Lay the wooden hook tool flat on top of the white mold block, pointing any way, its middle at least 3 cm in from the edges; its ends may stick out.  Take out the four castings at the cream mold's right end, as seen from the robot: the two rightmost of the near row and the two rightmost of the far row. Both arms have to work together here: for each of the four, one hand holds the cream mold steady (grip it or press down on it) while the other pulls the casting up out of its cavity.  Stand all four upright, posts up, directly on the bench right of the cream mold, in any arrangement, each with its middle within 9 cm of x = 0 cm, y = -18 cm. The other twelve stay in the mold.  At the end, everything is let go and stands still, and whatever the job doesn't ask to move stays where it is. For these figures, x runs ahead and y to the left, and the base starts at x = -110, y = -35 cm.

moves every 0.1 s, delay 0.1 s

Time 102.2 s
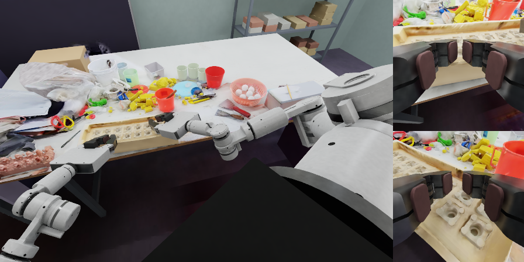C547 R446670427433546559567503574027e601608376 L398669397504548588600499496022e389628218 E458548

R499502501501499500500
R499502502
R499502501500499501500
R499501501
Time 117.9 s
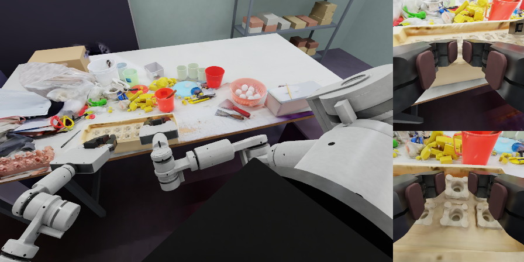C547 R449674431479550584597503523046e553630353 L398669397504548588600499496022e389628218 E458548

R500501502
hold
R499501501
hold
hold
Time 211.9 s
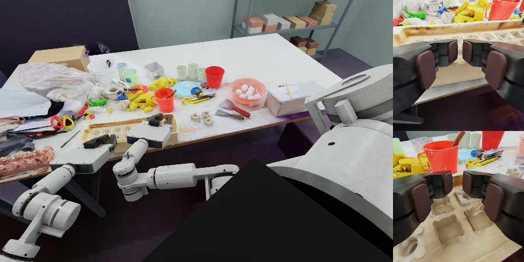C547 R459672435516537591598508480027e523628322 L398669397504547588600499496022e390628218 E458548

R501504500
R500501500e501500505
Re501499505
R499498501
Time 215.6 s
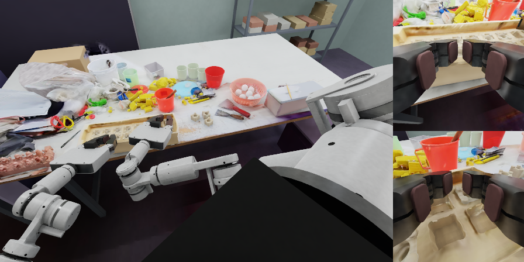C547 R459675437515537592598508480027e524625331 L398669397504547588600499496022e390628218 E458548

hold
R500499500
R500497500
R500497499499500498500
R500497499499500495500
R499498500499500495500
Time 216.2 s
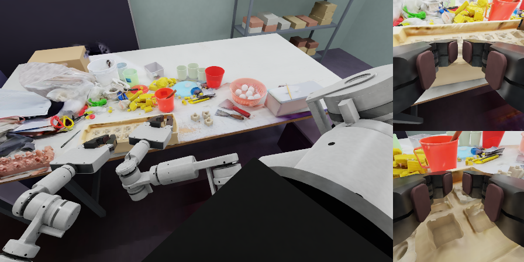C547 R460675437517537591598504480027e523624331 L398669397504547588600499496022e390628218 E458548

R499499500500500497500e494493506
R500501500e498495508
R499499502
hold
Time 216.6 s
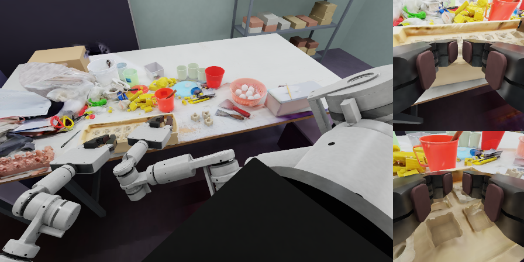C547 R459675436518537591598502480027e521622332 L398669397504547588600499496022e390628218 E458548

R500501501
R500502500
R500502500
Re499496507
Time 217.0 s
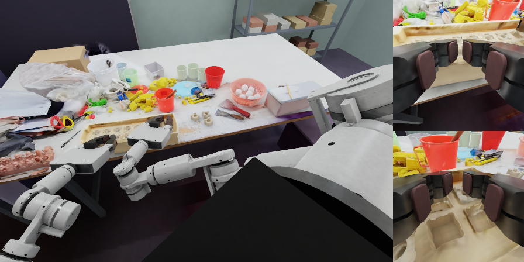C547 R459675437518537591598502480027e521622332 L398669397504547588600499496022e390628218 E458548

Re499496508
R500498502
hold
hold
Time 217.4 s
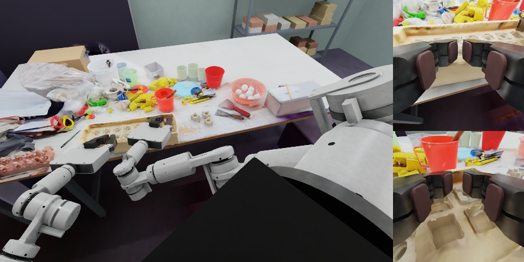C547 R459675437518537591598502480027e521621334 L398669397504547588600499496022e390628218 E458548

hold
hold
R500501500499500500496
hold
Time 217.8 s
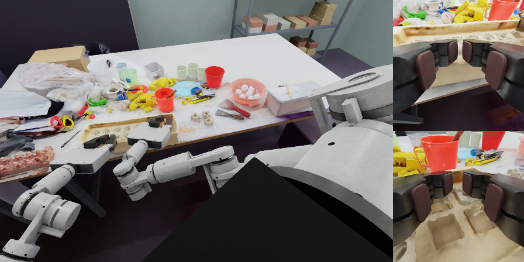C547 R459675437518537591598502480025e521621334 L398669397504547588600499496022e390628218 E458548

hold
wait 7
R500501499501500501500
R500501500501500502500
R501502500500500501495
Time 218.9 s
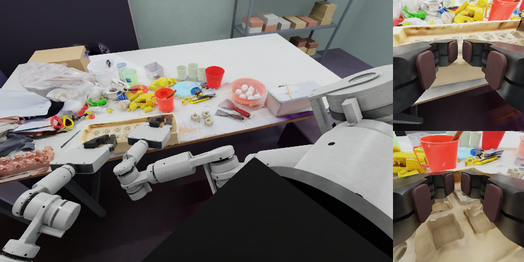C547 R459675437517537591598503480023e521621334 L398669397504547588600499496022e390628218 E458548

R501501500500500501495
hold
R499501500e499497506
Re499497506
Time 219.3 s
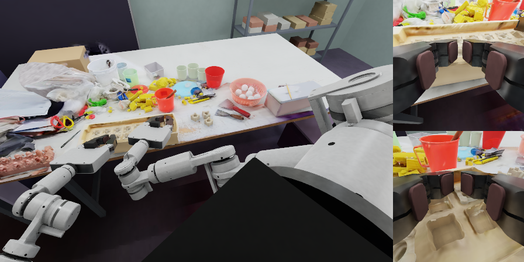C547 R459675437517537591598504480018e522622335 L398669397504547588600499496022e390628218 E458548

R500499502
hold
hold
hold
hold
hold
R500501501
hold
R500501501
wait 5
R501501501
R501501502
hold
R500501501500500500496
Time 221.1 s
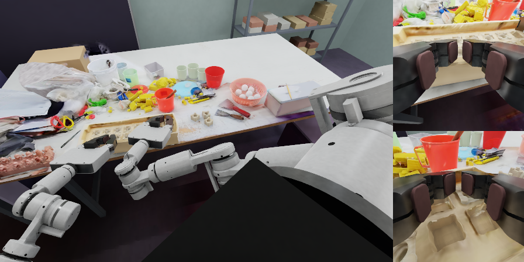C547 R459675437517537591598504481018e522621337 L398669397504547588600499496022e390628218 E458548

hold
R502503499500500500505
Re500497505
Re499497505
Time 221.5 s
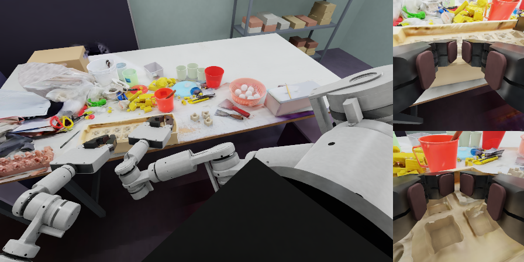C547 R459676437517537591598504480014e522621337 L398669397504547588600499496022e390628218 E458548

hold
hold
hold
R499500500
R499499500
R499498500
R499498500
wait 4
R500499500
R500498500
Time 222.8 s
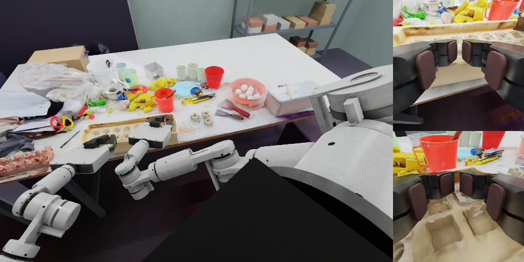C547 R459675437517537591598503480014e522620338 L398669397504547588600499496022e390628218 E458548

R499498500
R499498500
R500498500
R500498500
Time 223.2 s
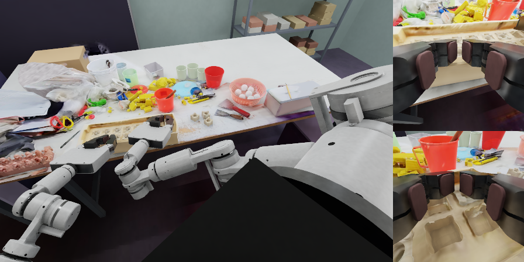C547 R459675437517537591598503480014e522620338 L398669397504547588600499496022e390628218 E458548

Re498496505
Re498496505
R499498501
hold
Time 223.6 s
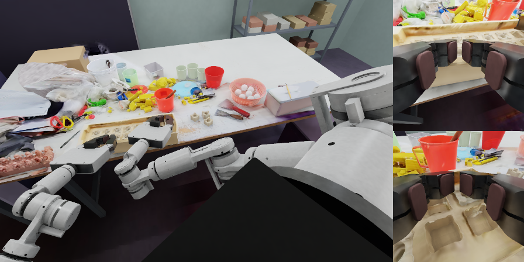C547 R459675437517538591598503480013e522619340 L398669397504547588600499496022e390628218 E458548

hold
hold
hold
R500499500
R500497500
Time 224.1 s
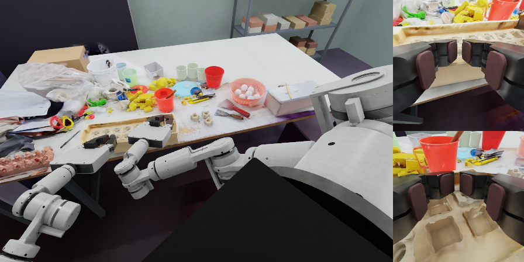C547 R459674437517537591598503480013e522619340 L398669397504547588600499496022e390628218 E458548

R500497501
R500498500
R500497500
R500497500
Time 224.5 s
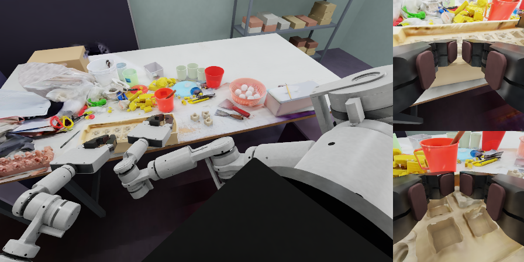C547 R459673437517537591598503480013e522619341 L398669397504547588600499496022e390628218 E458548

hold
Re498496504
Re498496504
hold
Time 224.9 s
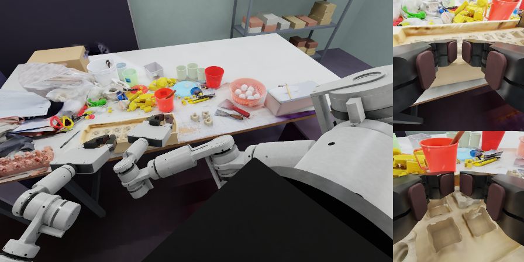C547 R459673437517538591598503480013e522618341 L398669397504547588600499496022e390628218 E458548

hold
hold
hold
hold
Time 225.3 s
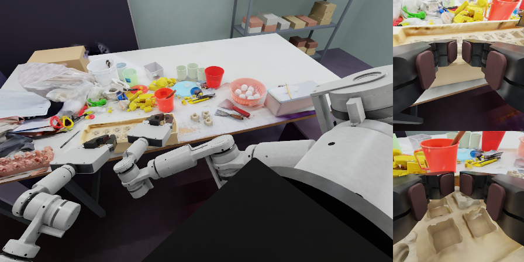C547 R459673437517537591598503480013e522618342 L398669397504547588600499496022e390628218 E458548

hold
hold
R500499500
R500498500
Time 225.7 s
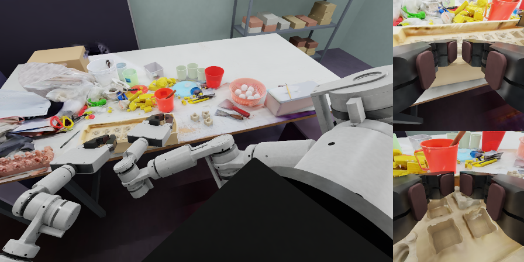C547 R459672437517537591598503480013e522618342 L398669397504547588600499496022e390628218 E458548

R500497500
R500496500
R500496500
R500497500
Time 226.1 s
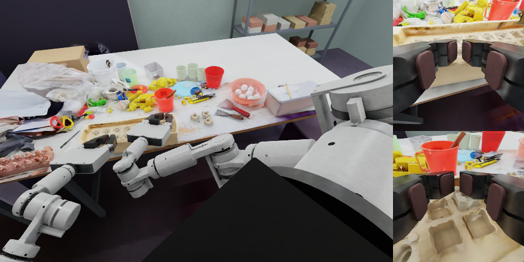C547 R459671437517537591598503480013e522617343 L398669397504547588600499496022e390628218 E458548

hold
Re499496504
Re499496504
R500498501
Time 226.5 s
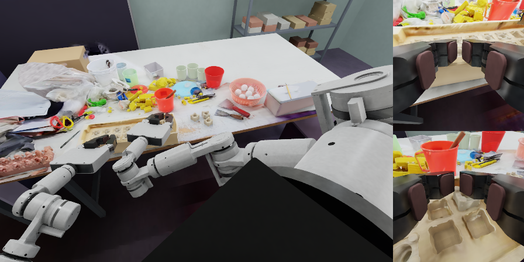C547 R459671437517538591598503480013e522617344 L398669397504547588600499496022e390628218 E458548

hold
hold
hold
hold
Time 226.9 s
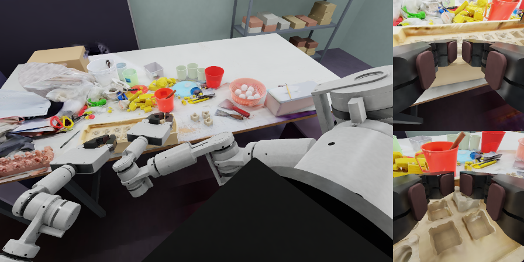C547 R459670437517537591598503480013e522617344 L398669397504547588600499496022e390628218 E458548

hold
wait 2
R500499500
R500497500
R500496500
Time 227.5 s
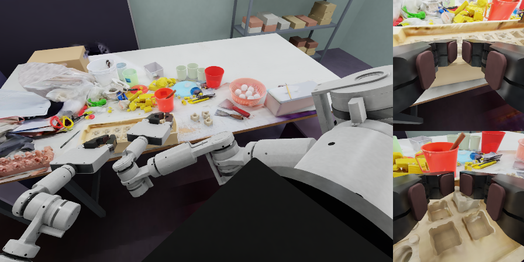C547 R459670437517537591598503480013e522616344 L398669397504547588600499496022e390628218 E458548

R500496500
R500496501
R500496501
R500496500
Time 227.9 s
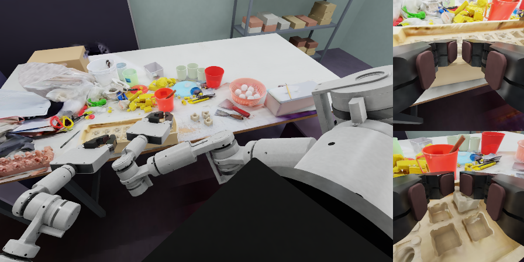C547 R459668437517537591598503480013e522616345 L398669397504547588600499496022e390628218 E458548

R500496500
R500498500
Re498496503
Re498496503
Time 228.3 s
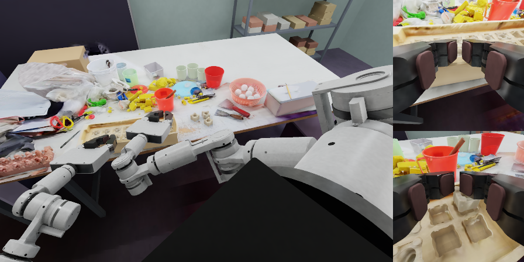C547 R459667437517538591598503480013e522615346 L398669397504547588600499496022e390628218 E458548

hold
hold
hold
hold
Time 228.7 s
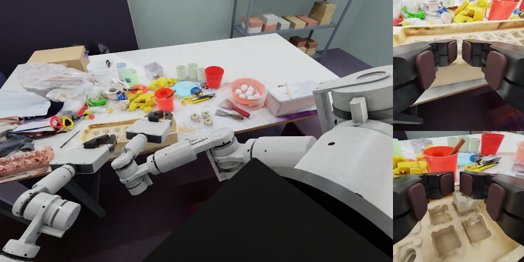C547 R459667437517537591598503480013e522615347 L398669397504547588600499496022e390628218 E458548

hold
R500497500
R500494500
R500491500
R500489500
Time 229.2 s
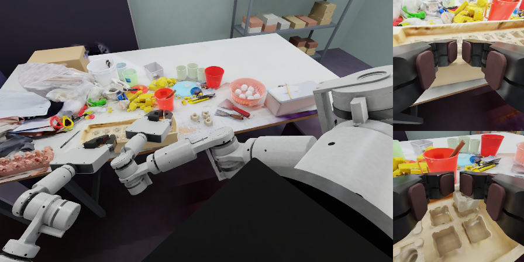C547 R459665437517537591598503480013e522614347 L398669397504547588600499496022e390628218 E458548

R500488501
R500487501
R500489500
R503489500
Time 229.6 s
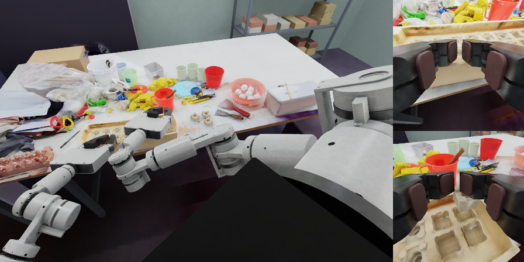C547 R459660437517537591598503480013e522613349 L398669397504547588600499496022e390628218 E458548

R505488501
R505490502
R508494502500497500500
R512496501500495500500
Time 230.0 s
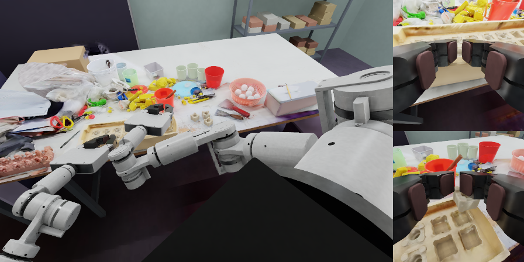C547 R461653438515537592598504483013e526613354 L398669397504547588600499496022e390628218 E458548

R514498502500495500500
R514499502500495500500
R515500502500495500500
R515501502499496500500
